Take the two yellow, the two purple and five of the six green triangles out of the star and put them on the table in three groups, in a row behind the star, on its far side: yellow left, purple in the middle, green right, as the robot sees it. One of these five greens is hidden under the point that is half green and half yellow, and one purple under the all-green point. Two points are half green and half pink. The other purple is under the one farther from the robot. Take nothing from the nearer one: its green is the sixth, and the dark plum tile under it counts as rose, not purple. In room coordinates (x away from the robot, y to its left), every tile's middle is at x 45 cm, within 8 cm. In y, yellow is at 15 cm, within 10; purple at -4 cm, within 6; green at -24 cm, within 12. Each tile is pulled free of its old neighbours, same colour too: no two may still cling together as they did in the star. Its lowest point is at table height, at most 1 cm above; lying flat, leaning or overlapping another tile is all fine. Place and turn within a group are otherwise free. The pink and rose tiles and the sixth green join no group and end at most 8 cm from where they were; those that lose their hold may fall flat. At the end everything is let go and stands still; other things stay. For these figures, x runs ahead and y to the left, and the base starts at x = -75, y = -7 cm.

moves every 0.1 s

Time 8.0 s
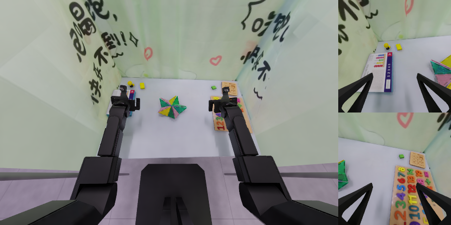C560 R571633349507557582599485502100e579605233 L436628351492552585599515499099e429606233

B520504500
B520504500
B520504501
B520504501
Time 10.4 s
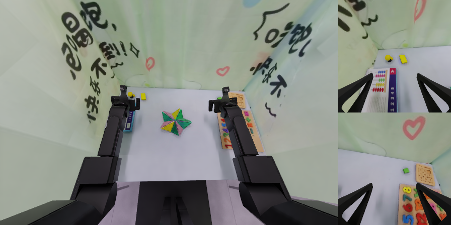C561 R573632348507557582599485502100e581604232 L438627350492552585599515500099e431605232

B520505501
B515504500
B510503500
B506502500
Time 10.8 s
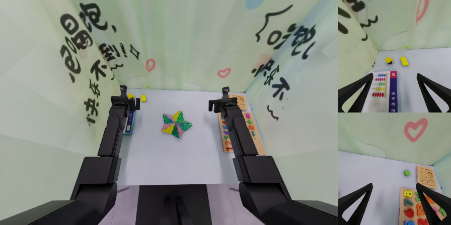C560 R574634349507557582599485503100e583605233 L439629350492552585599515500099e433606232

hold
hold
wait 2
R500507500e500507500 L500507500e500507500
R500514500e500514500 L500514500e500514500
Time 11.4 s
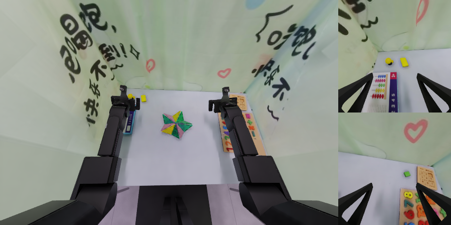C560 R574634349507557582599485503100e583606233 L439629350492552585599515500099e433606232

R500521499e500521500 L500521499e500521500
R500524501e500528500 L500524501e500528500
R500534500e500533500 L500532500e500533500
R500539500e500537500 L500536500e500537500
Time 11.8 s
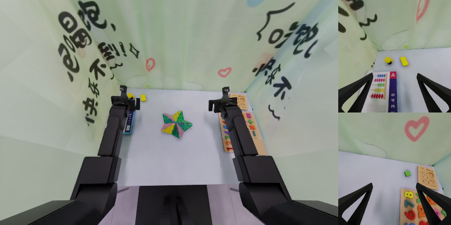C560 R572635349507557582599485502100e581606233 L438630351492551585599515499099e431607232

R500542499e500541500 L500541499e499541500
R499535499e500539500 L500536499e499539500
R499529499e501537500 L501530499e499537500
R499523500e501535500 L501524500e499535500
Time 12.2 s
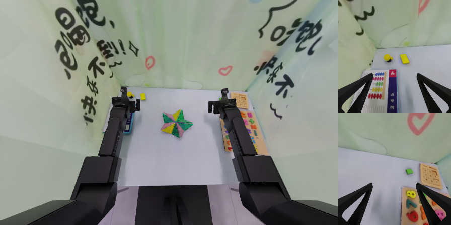C561 R575638346506558581599484503100e583607230 L439633347492552585599515500099e434607229

R498522500e501533500 L502522500e499533500
R499520501e501531500 L501520500e499531500
R499520501e501529500 L502517501e499529500
R499520500e501527500 L501517501e499527500
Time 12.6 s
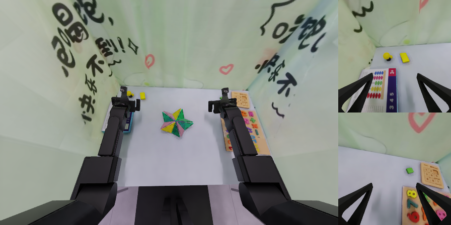C560 R575639345507558581599484503100e583609229 L440634346492553584599516500099e434610228

R499519500e501525500 L501517501e500525500
R499519501e500523500 L501518501e500523500
R500519501e500521500 L501517501e500521500
R500517500e500519500 L500515501e500519500
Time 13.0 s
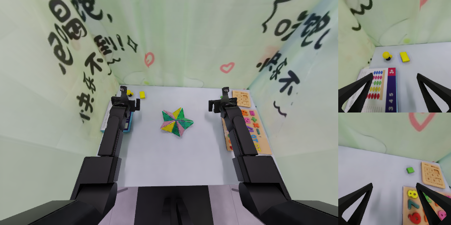C560 R574634344508557582599484501100e581605228 L439630347493553584599516499099e432606229

R500516500e500517500 L501513500e500517500
R499514500e500515500 L501512500e500515500
R499511500e500513500 L501509501e500513500
R499508500e500510500 L501506501e500510500
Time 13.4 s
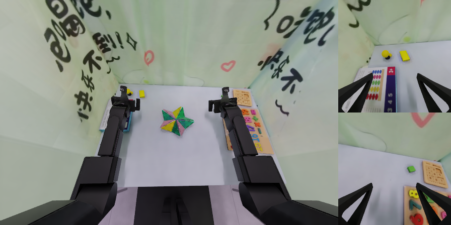C560 R576635346508557582599484502100e583606229 L441630348492553585599516499099e434606230

R500505501e500507500 L501503501e500507500
R500503501e501504501 L500502500e500505500
Re501503500 Le499503500
R500502499e501503500 Le499503500
R500502499
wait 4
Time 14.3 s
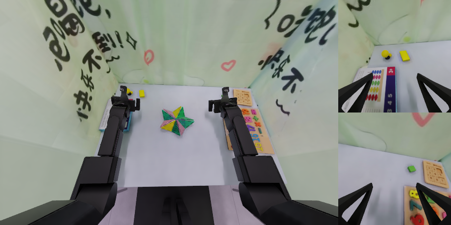C560 R576634346508557582599484502100e583606229 L441630348492552585599516499099e434606230

R484483494496490502460 L501488498503500500492
R468464488491479504460 L500476496506500500492
R463461488493470501460 L500467494508500500487
R462478487492466499460 L499466493508500500491
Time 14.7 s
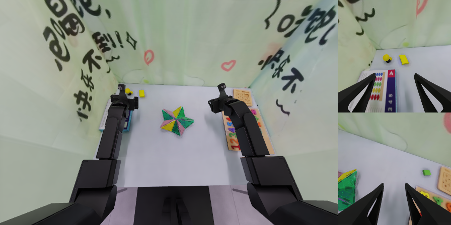C560 R561627339478568570593494535041e591603231 L442622347493546588599516500085e434606227

R458497484489464496472 L498466494508500500487
R455499485489462494487 L497467493508500500492
R456502484489462491500 L496467493508499500487
R458504485490463488500 L495467493508499501492
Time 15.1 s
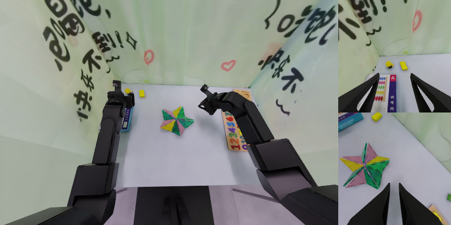C560 R541626331454580537560497580020e598597245 L442610345493537592599515501067e434606224

R458504485492464486500 L496466493508500501487
R459505485493465485500 L496466493508500501492
R456504484495466484500 L496466493508500501487
R450504484496465483500 L497467493508500500492
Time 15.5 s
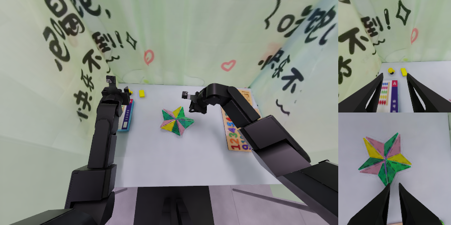C560 R527628324464593508513497599020e595589265 L442598343493528596599515503051e433606223

R446514483497466484500e468477556 L497467492508499500487
R454527486499468484500e464476552 L496467492507499500492
R481524491500481487500 L497479495505500501500
R493511497498496495500 L497490497
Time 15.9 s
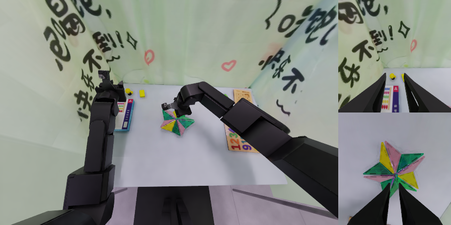C560 R512633320479598496477499597020e584583281 L442588341493520598599515504040e433606222

R500503500 L497499498
R501502501 L497500498
L497500498
L497500498
L497500498
